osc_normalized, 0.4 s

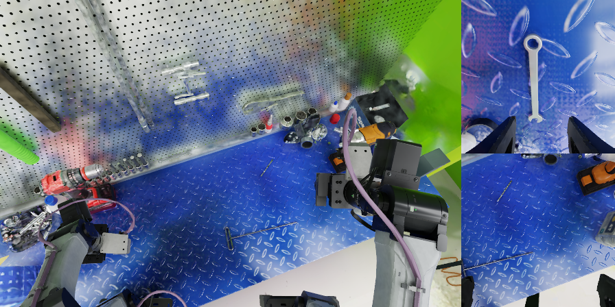R 272 -271 319, 46 2 -89, 0 -100 -2, 90. L 170 368 50, 0 26 -97, -100 -7 -2, 37. Camera 71 -22 892, 44 -1 -90, 0 -100 1

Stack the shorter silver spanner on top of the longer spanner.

[0.000, 0.000, 0.000, 0.000, 0.000, 0.000, -1.00, 0.003, 0.007, 0.002, 0.000, 0.000, 0.007, 0.15]
